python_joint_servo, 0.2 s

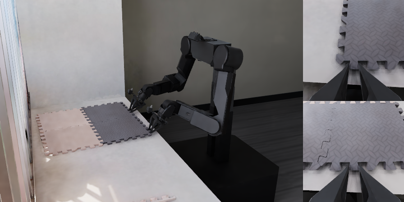R joints 1 33 23 -109 -28 -28 52, 507 -266 21, 67 2 -74, 2 -100 -1, 25. L joints 15 -12 -58 102 1 61 -69, 495 63 19, 66 4 -75, 4 -100 -1, 25. Torso joints 187. Base. Camera 1083 1620 801, -33 -88 -34, -94 35 0
right.servo_j([0.010, 0.580, 0.404, -1.909, -0.497, -0.492, 0.901])
right.gripper.move(0.025)
left.servo_j([0.253, -0.213, -1.010, 1.785, 0.014, 1.063, -1.209])
left.gripper.move(0.025)
torso.move(0.187)
base.move(0.000, 0.000, 0.000)

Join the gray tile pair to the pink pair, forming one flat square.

right.servo_j([0.037, 0.614, 0.369, -1.910, -0.536, -0.474, 0.884])
right.gripper.move(0.022)
left.servo_j([0.254, -0.173, -1.034, 1.763, -0.026, 1.076, -1.227])
left.gripper.move(0.021)
base.move(0.000, 0.000, 0.002)
